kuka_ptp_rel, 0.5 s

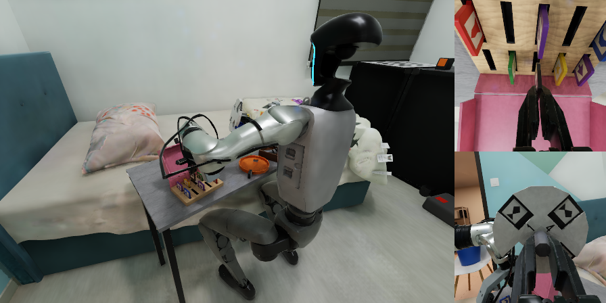R joints -14 -22 39 -25 32 -8 10, 234 69 325, 45 73 52, 88 -45 -14, 15. L joints -25 65 -18 0 65 -60 -45, 275 260 147, 36 3 -93, -12 99 -1, 4. Camera -272 501 563, 70 -51 -49, -59 -81 0

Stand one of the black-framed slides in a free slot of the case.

R: GRIP(0.0)
L: PTP_REL {A1 0.64, A2 -1.11, A3 -0.40, A4 0.39, A5 2.52, A6 0.65, A7 1.54}
L: GRIP(0.0)
